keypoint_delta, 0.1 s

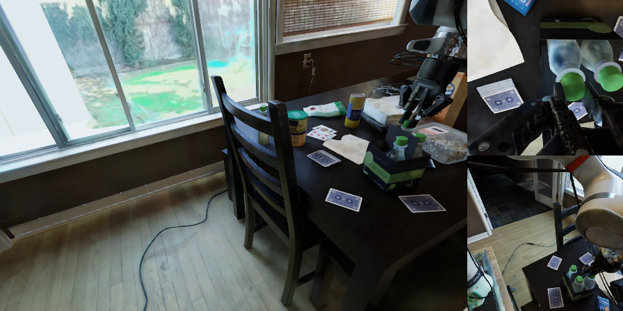R 473 302 590, -24 97 -6, 16 -2 -99, 25. Camera 485, -4 54 84, 100 7 0

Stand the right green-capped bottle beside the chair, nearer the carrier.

R501418506505500477497501525
